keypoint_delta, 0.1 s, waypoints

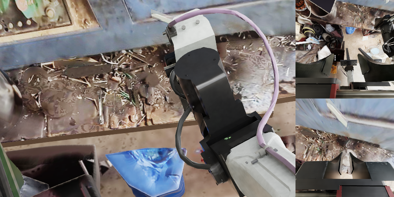R -47 665 301, -28 49 83, 95 0 32, 22. L -258 407 73, -11 87 49, 98 0 22, 87. Camera 714, -17 92 36, 98 18 0

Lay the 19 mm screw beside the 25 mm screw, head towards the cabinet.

R497492511506494507498494503 L500500500500500500500500500
